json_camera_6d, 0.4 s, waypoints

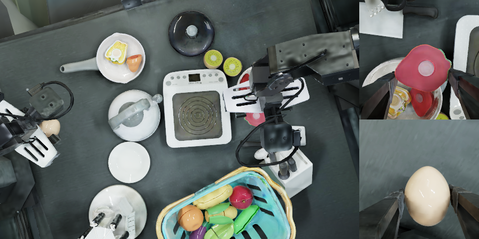R -297 25 723, 12 -9 99, 71 71 -2, 43. L 165 -21 685, 7 32 94, -99 15 2, 53. Camera 788, 0 -3 -100
{"right": {"position": [-0.297, 0.025, 0.723], "rotation": [0.696, -0.702, -0.150, 0.707, 0.706, -0.025], "gripper": 0.043}, "left": {"position": [0.165, -0.021, 0.685], "rotation": [0.135, 0.935, -0.327, -0.988, 0.151, 0.023], "gripper": 0.053}}

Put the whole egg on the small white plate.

{"right": {"position": [-0.199, 0.066, 0.715], "rotation": [0.610, -0.777, -0.155, 0.785, 0.620, -0.014], "gripper": 0.032}, "left": {"position": [0.084, 0.113, 0.608], "rotation": [-0.324, 0.882, -0.341, -0.941, -0.339, 0.017], "gripper": 0.012}}
